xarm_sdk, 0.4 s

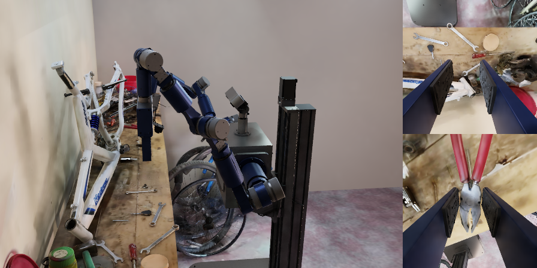R 478 -510 113, 27 1 -96, -44 -89 -13, 29. L 439 391 329, 0 0 -100, 0 100 0, 33. Base. Head 0 42. Camera 403 1658 855, -10 -93 -34, -99 11 0
right.set_servo_cartesian([477.5, -510.4, 112.9, -172.3, -13.5, -28.3])
right.set_gripper_position(284)
left.set_servo_cartesian([438.6, 391.4, 328.8, 179.8, 0.2, 179.8])
left.set_gripper_position(323)
base.move(0.0, 0.0, 0.0)
head.move(0.0, 41.9)

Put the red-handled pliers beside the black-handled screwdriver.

right.set_servo_cartesian([456.4, -559.2, 75.4, -171.9, -12.3, -19.6])
right.set_gripper_position(0)
left.set_servo_cartesian([438.5, 391.4, 328.7, 179.7, 0.2, 179.8])
left.set_gripper_position(309)
head.move(0.0, 41.8)
